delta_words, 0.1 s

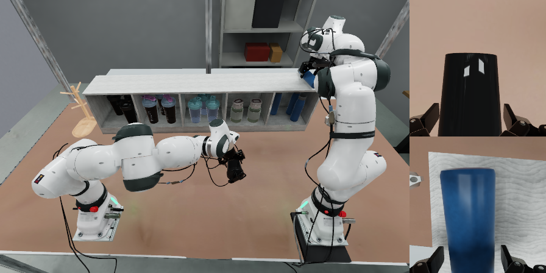R 643 610 1148, -2 99 17, -99 0 -12, 79. L 164 934 708, 34 94 2, 94 -34 3, 88. Camera 967, -1 70 71, 100 1 0

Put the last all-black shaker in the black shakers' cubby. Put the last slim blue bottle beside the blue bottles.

R tipaway 0 close 4 L away 1 tipaway 0 close 3
